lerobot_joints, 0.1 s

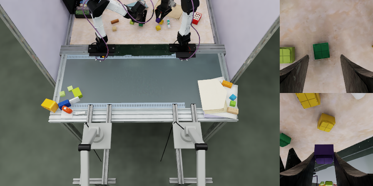R joints 30 93 70 -69 -4 76, 207 -132 96, -8 5 -100, -72 -69 2, 32. L joints -61 89 45 -2 -26 -32, 233 7 53, 68 -32 -66, -35 -93 9, 56. Camera -1045 17 1318, 45 0 -89, -1 -100 -1
{"right_j1.pos": 30.1, "right_j2.pos": 93.3, "right_j3.pos": 69.8, "right_j4.pos": -68.9, "right_j5.pos": -4.1, "right_j6.pos": 76.1, "right_grip.pos": 35, "left_j1.pos": -61.2, "left_j2.pos": 89.4, "left_j3.pos": 45.0, "left_j4.pos": -2.3, "left_j5.pos": -26.0, "left_j6.pos": -31.7, "left_grip.pos": 63}

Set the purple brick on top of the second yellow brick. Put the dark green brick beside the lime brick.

{"right_j1.pos": 30.1, "right_j2.pos": 93.3, "right_j3.pos": 69.8, "right_j4.pos": -68.9, "right_j5.pos": -4.1, "right_j6.pos": 76.1, "right_grip.pos": 22, "left_j1.pos": -62.2, "left_j2.pos": 81.4, "left_j3.pos": 41.5, "left_j4.pos": 6.4, "left_j5.pos": -21.8, "left_j6.pos": -27.1, "left_grip.pos": 63}
